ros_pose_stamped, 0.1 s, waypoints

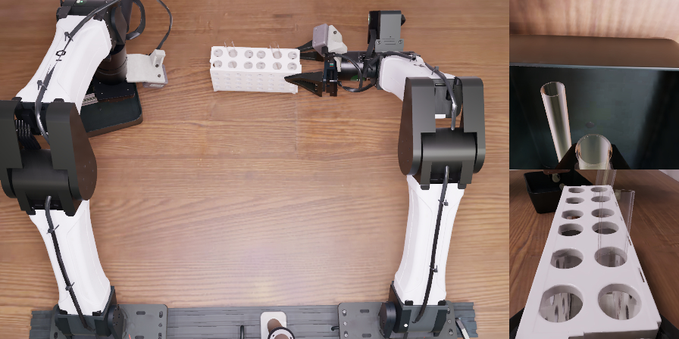R 477 -79 73, 9 98 -16, 100 -9 -1, 52. L 430 270 65, -3 25 -97, -96 -27 -4, 14. Camera 44 -11 906, 26 1 -97, -1 -100 -1
right_pose: {position: {x: 0.4771, y: -0.0791, z: 0.0726}, orientation: {x: -0.565, y: -0.510, z: -0.476, w: 0.441}}
right_gripper: {position: 0.0516}
left_pose: {position: {x: 0.4296, y: 0.2699, z: 0.0646}, orientation: {x: -0.791, y: 0.599, z: 0.088, w: 0.093}}
left_gripper: {position: 0.0141}

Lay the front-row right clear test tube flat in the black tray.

right_pose: {position: {x: 0.4771, y: -0.0791, z: 0.0726}, orientation: {x: -0.566, y: -0.508, z: -0.479, w: 0.439}}
right_gripper: {position: 0.0111}
left_pose: {position: {x: 0.4155, y: 0.2718, z: 0.0641}, orientation: {x: -0.787, y: 0.601, z: 0.113, w: 0.078}}
left_gripper: {position: 0.0000}
